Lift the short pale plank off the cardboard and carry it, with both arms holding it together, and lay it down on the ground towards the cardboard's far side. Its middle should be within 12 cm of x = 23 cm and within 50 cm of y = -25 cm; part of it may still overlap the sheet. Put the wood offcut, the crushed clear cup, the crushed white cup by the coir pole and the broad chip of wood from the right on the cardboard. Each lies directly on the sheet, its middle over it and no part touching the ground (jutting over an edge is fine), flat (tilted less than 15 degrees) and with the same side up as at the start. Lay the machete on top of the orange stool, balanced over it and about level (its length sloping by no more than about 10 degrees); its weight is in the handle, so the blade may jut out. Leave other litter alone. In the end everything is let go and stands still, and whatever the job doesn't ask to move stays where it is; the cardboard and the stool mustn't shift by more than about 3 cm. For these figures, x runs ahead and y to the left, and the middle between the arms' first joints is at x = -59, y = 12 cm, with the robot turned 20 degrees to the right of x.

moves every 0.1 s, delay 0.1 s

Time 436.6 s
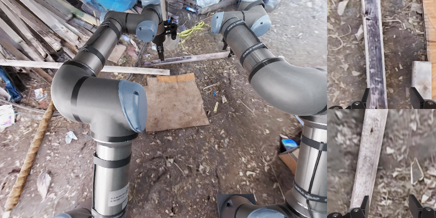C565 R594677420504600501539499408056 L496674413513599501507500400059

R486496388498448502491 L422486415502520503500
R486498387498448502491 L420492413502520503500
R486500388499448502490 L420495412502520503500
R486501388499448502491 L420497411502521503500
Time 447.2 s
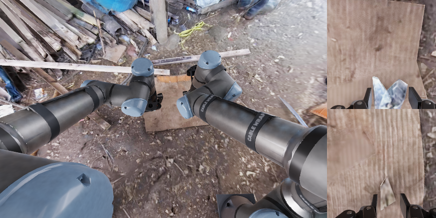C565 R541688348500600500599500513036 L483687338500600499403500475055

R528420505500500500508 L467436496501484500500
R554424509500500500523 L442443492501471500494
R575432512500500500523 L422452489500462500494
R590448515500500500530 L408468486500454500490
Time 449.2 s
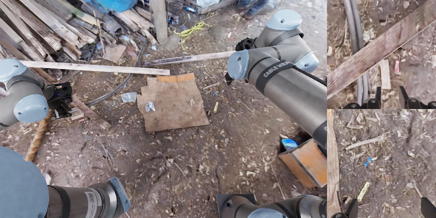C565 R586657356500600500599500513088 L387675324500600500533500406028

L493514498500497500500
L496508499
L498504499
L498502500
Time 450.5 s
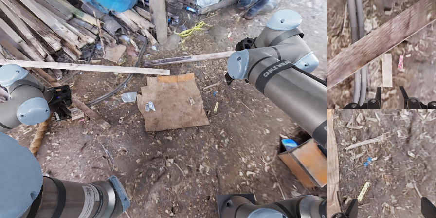C565 R586657356500600500599500513088 L384680323500600499537499407028

L503530502493498499500
L503531502495499499500
L502524501497499500500
L502518501
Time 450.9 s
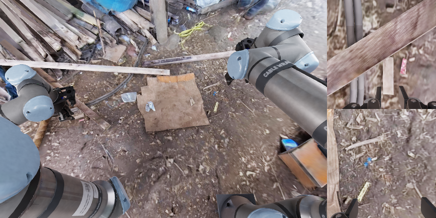C565 R586657356500600500599500513088 L385687323501600493539493408028

L502512500
L502508500
L502505500
L501503500
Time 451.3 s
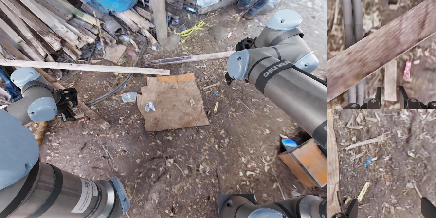C565 R586657356500600500599500513088 L385690324501600492539493408028

L501502500
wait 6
L501500500
hold
hold
hold
hold
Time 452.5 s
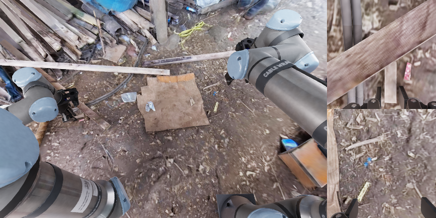C565 R586657356500600500599500513088 L385691324501600492539492408028

hold
L500499500500500500473
L500499500500500500473
L500500500500500500473
hold
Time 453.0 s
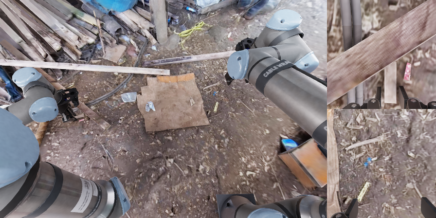C565 R586657356500600500599500513088 L385691324501600492539492408023

L500499500500500500483
L500499500500500500484
L500499500500500500484
L500496500500500500484
L499493500
L497475498
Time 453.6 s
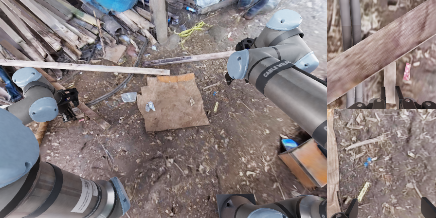C565 R586657356500600500599500513088 L385691324501600492539492408017

L496458497
L502436496501501500490
L509420495501502500490
L537427497501505500490
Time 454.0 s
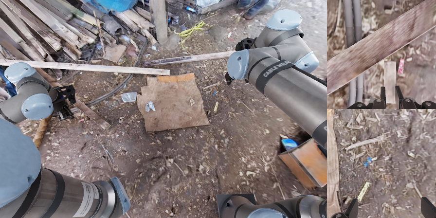C565 R586657356500600500599500513088 L385682323501600492539492408017

L563439499502508500490
L586459502502511499490
L601476503502512499490
L609489504502513499490
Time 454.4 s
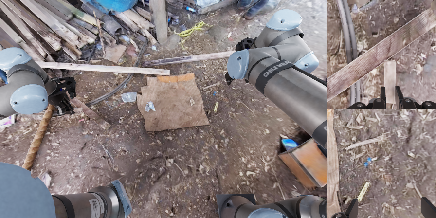C565 R586657356500600500599500513088 L398667323501600493533493406017

L613496504502513499490
L615500505502513500490
L615502505503513500490
L616503505503513500490
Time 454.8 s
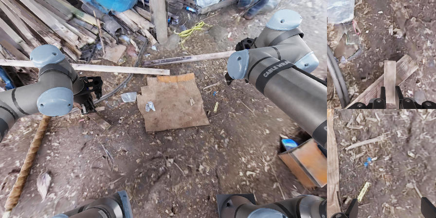C565 R586657356500600500599500513088 L424665324501600494523494403017

L616503505503513500490
L617504505502513499490
L616503506502513499490
L617503506502513499490
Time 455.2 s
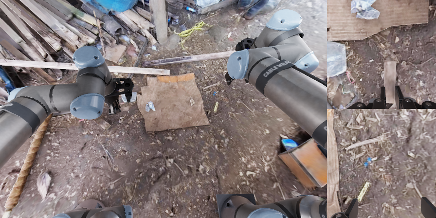C565 R586657356500600500599500513088 L455666325500600496511496401017

L617503506502513500490
L616506506503513500490
L615508506503513500490
L608519505502513500490
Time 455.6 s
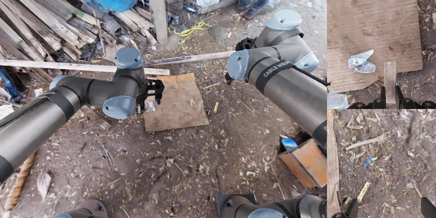C565 R586657356500600500599500513088 L480667326500600498501498400017

L601530505502512500490
L579546504501509500490
L558559503501507500490
L536557502501504500490
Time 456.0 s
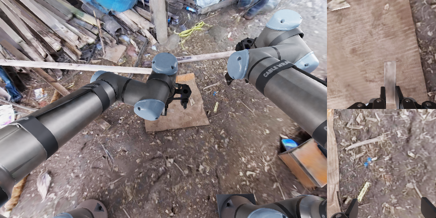C565 R586657356500600500599500513088 L504673327500600499492499400017

L521552501
L510539500
L505528499
L502517499
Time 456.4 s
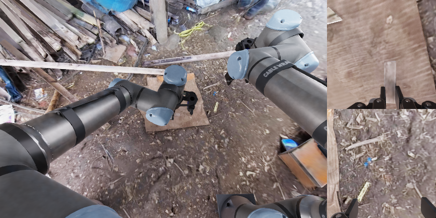C565 R586657356500600500599500513088 L510685328500600500489500401017

L501510500
L500506500
L500504500
L500503500
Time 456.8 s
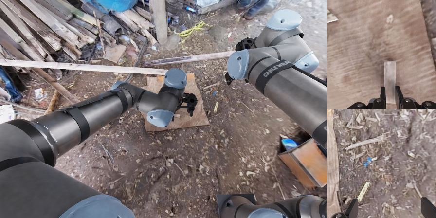C565 R586657356500600500599500513088 L511688328500600500489500401017

hold
hold
hold
hold
hold
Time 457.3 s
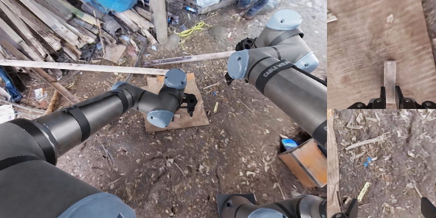C565 R586657356500600500599500513088 L511689328500600500489500401017

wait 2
L500499500500500500514
L500499500500500500514
L500496500500500500514
L500493500500500500514
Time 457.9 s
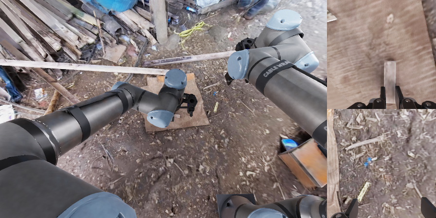C565 R586657356500600500599500513088 L511689328500600500489500401018

L500476500500500500512
L500459501
L489440495500497500500
L478427488500495500500
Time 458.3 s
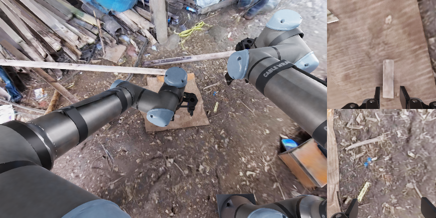C565 R586657356500600500599500513088 L511685327500600500489500401031

L455433475500490500507
L437444465501486500506
L421462455501483500511
L412477449501480500511
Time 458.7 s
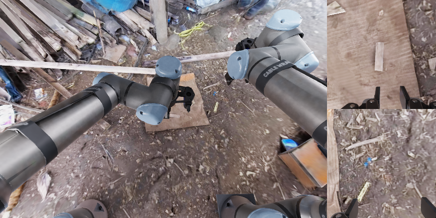C565 R586657356500600500599500513088 L502670323500600500496500400033

L407488445500479500511
L405494444500478500509
L404497443500478500511
L404499442500478500509
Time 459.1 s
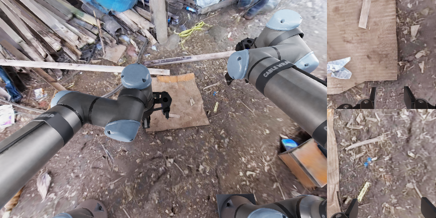C565 R586657356500600500599500513088 L480665310500600500513500401043

L404500442500479500511
L404501442500479500509
L404501442500478500510
L404501442500478500509
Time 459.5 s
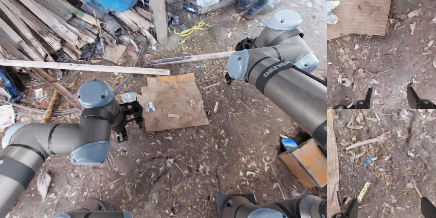C565 R586657356500600500599500513088 L456665297500600500530500405052

L405501442500478500511
L405501442500478500509
L405501442500478500511
L405501442500478500509
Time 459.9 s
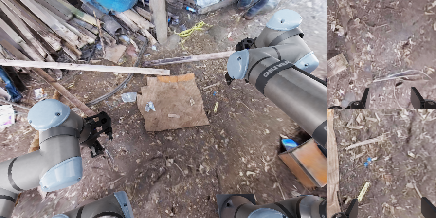C565 R586657356500600500599500513088 L432665284500600500547500412061

L406501442501479500510
L406501442501479500509
L406501442501479500511
L407501442500479500509
